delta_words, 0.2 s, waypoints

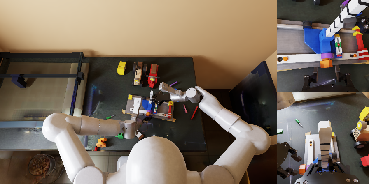R 84 1049 441, -85 51 15, 17 0 98, 14. L 49 1127 354, 38 76 53, 92 -34 -18, 41. Camera 1191, 0 91 42, 100 0 0

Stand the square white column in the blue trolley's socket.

R left 1 down 2 tipaway 0 close 14 L right 0 tipaway 0 open 2
